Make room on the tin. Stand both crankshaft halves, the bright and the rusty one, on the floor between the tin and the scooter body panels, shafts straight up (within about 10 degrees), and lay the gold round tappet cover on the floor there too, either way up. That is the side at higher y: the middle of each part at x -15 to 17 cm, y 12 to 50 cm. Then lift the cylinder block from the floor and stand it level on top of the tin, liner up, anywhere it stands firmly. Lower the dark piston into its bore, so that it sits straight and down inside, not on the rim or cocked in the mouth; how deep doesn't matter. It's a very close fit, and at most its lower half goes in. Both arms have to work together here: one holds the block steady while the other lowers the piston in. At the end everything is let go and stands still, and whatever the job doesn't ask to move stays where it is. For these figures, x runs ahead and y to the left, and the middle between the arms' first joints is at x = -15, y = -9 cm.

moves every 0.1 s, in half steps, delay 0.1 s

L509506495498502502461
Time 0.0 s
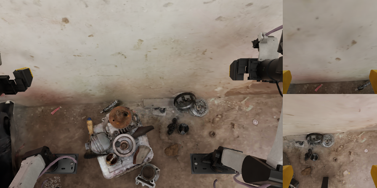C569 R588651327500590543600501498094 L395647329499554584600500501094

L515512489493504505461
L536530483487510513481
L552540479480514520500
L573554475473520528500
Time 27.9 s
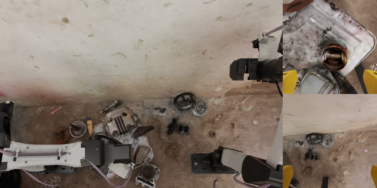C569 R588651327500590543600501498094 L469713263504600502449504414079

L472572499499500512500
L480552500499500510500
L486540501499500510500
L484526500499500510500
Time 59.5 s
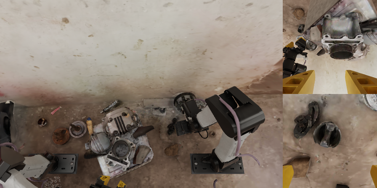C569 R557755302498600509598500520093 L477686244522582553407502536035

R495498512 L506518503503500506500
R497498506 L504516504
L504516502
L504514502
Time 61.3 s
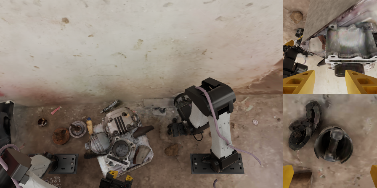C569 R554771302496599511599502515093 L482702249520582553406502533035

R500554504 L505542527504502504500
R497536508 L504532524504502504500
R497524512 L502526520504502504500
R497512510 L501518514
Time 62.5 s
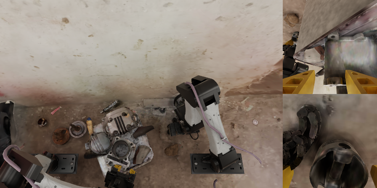C569 R553779304496599510599502515093 L483710253519582553406500534035

L500500504
L500498504
L500498504
L500498504
L500500504
hold
L500498504
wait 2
R504502500500498498460 L502498502502500498465
R504502500500498498460 L502498502502500500465
R504500500502498496460 L504498498500500498483
R504498500502498498460 L504498498500500498483
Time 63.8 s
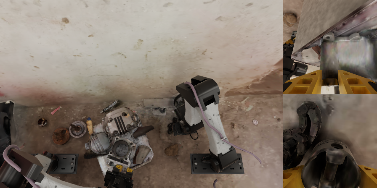C569 R553779304496599510599502515058 L483710254518582554406499534018

R504498500502500498460 L504498498500500498483
R504500500500500498460 L504498498
R504500498 L504498498
L504498498
L504498498
L504498498
L504498498
L504498498
L504498498
L502498498
R500492502 L502498498
R495484506
R490466503 L502498498
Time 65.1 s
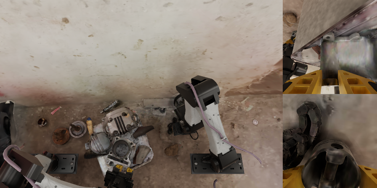C569 R553779304497599510599501516058 L483711254518582554406499534018

R482446504 L502498498
R466422501503500508490 L502498498
R460408494501500510490
R455396486497502512490
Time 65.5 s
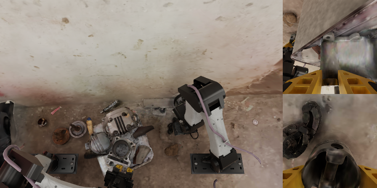C569 R552770303502600509598497518058 L483711254518582554406499534018

R452392481497502512490
R444384477497504512490
R436382478499506514490
R426374475501506514490
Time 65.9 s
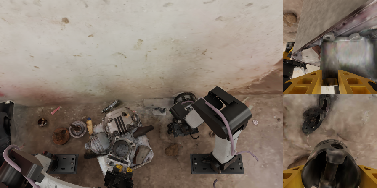C569 R549752296505600503598495521058 L483711254518582554406499534018

R411364481502508516490
R399358482506508519490
R393358480508510519490
R392360474506512519490
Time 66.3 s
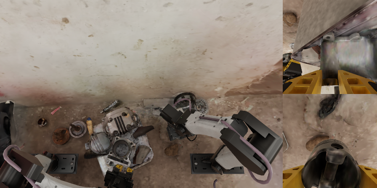C569 R539731290506600503597494524058 L483711254518582554406499534018

R393362468506514519490
R389364465508514523490
R387364463508512525490
R385368461506512525490
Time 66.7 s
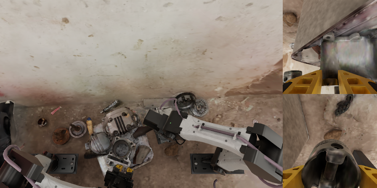C569 R524711285503600507597495524058 L483711254518582554406499534018

R384370457506512525490
R380384454504512522490
R380394452502510522490
R374406456500510524490
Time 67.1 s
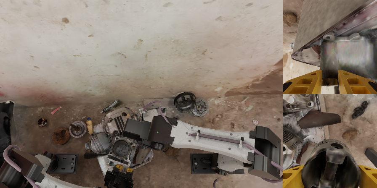C569 R505692279494599513597502524058 L483711254518582554406499534018

R370414455500508524490
R375442458498506522490
R385464459498506522490
R413498466496506518490
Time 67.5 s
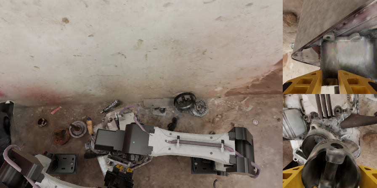C569 R484684274485598516597511523058 L483711254518582554406499534018

R432516471494504518490
R458528478495504514490
R478534482495502510490
R492536483494502501490
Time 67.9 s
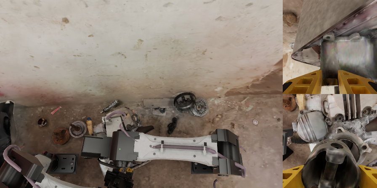C569 R474689272477596517596519522058 L483711254518582554406499534018

R489530485492500499490
R491514485492500499490
R498504484494500499490
R500498484494500501490
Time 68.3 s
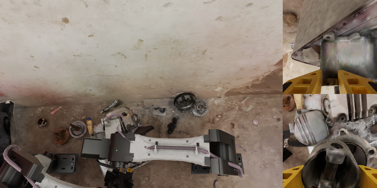C569 R473693272479596517596517522058 L483711254518582554406499534018

R500494484494500503490
R500494484492500503490
R500494484492500503490
R500494484494500501490
R501494486494500501490
R501494490
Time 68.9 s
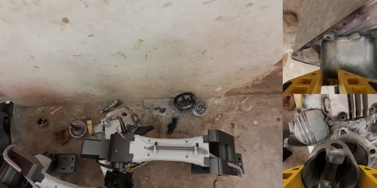C569 R473693271478596516596518522058 L483711254518582554406499534018

R501494494
R502494498
R502494500
R500494500
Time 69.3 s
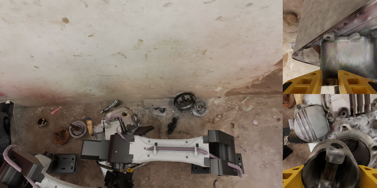C569 R473694270478597514596518521058 L483710254519582554406499534018

R500492502
R500492502
R498492502
R498492502
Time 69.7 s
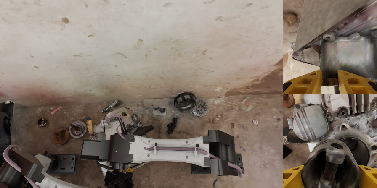C569 R473694270479597514596518521058 L483710254519582554406499534018

R498492502
R498494502
R498494502
R498494502
R498494502
R498494502
R498496502
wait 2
R504514504 L500500500
R509528507500504500490 L500502500
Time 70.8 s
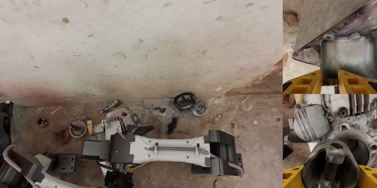C569 R473693270478596514596519521058 L483710254519582554406499534018

R518542506499504494490 L500504500
R528556505497502486490 L500506500
R528554503497502486490 L500506500
R528552501497500486490 L500506500
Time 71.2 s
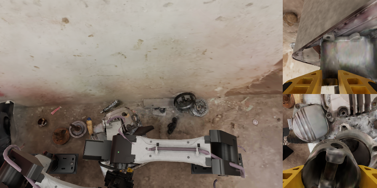C569 R474696270478596514596519521058 L483710254519582554406499534018

R532546499495508485490 L500506500
R534538497495516487490 L500506500
R544540498493526485490 L500504500
R551542497492530483490 L500506500
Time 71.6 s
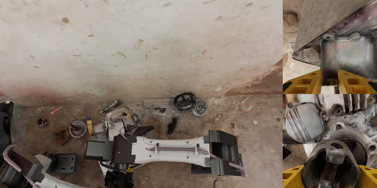C569 R476697270479597514597519516058 L483710254519582554406499534018

R544540498494524483490 L500504500
R546540498494526483490 L498504500
R546542498494528483490 L498504500
R547542496494526483490 L498504500
